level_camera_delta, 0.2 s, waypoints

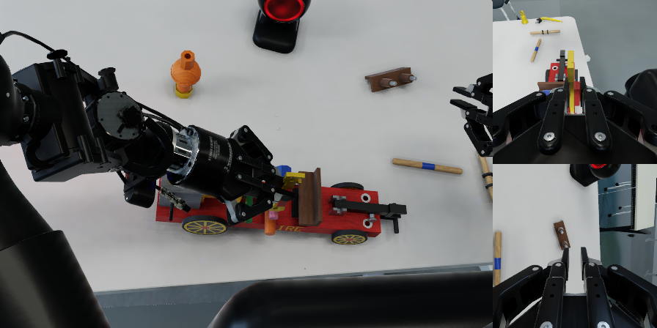R 445 682 458, -30 64 71, 0 -74 67, 17. L 165 687 289, 87 49 -2, -2 1 -100, 14. Camera 883, 15 89 42, 99 -16 0

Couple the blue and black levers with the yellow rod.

R501521470478496510501 L500500500500500500486
